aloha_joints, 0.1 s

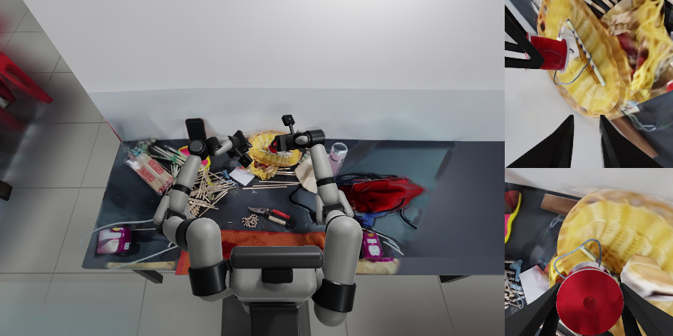R joints -24 5 -7 -89 28 74 -14, 594 -58 138, 42 52 -74, 37 -85 -39, 48. L joints -26 30 -18 -90 -47 -43 -55, 562 66 165, 34 -58 -74, -36 65 -67, 21. Camera -145 35 1221, 50 1 -87, -1 -100 -2
[-0.451, 0.521, -0.319, -1.579, -0.816, -0.743, -0.955, 0.23, -0.412, 0.089, -0.128, -1.555, 0.481, 1.296, -0.238, 0.54]

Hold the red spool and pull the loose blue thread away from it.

[-0.451, 0.521, -0.319, -1.579, -0.816, -0.743, -0.955, 0.24, -0.407, 0.125, -0.121, -1.569, 0.501, 1.287, -0.290, 0.41]
